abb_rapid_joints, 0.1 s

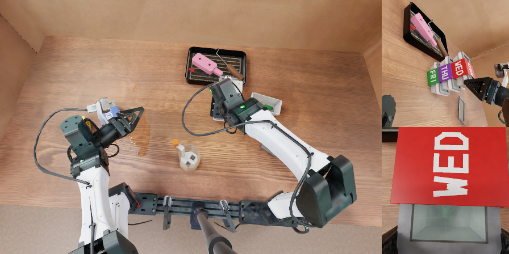R joints 36 91 68 -40 21 33, 344 -79 159, 56 -5 -83, -7 -100 1, 70. L joints 28 48 24 -3 65 -35, 266 222 221, 76 -62 -19, -18 -48 86, 94. Camera -19 39 858, 37 1 -93, 6 -100 1
T_ROB_R: MoveAbsJ [36.0,90.9,68.0,-39.5,21.1,33.1], vmax, fine, tool0;
T_ROB_R: g_MoveTo 70.4;
T_ROB_L: MoveAbsJ [28.3,48.1,23.7,-3.2,65.1,-35.0], vmax, fine, tool0;
T_ROB_L: g_MoveTo 93.9;

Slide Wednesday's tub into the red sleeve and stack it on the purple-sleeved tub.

T_ROB_R: MoveAbsJ [36.0,90.8,67.9,-39.4,20.8,33.3], vmax, fine, tool0;
T_ROB_R: g_MoveTo 91.5;
T_ROB_L: MoveAbsJ [30.9,47.2,23.8,-6.2,64.2,-30.7], vmax, fine, tool0;
T_ROB_L: g_MoveTo 94.7;
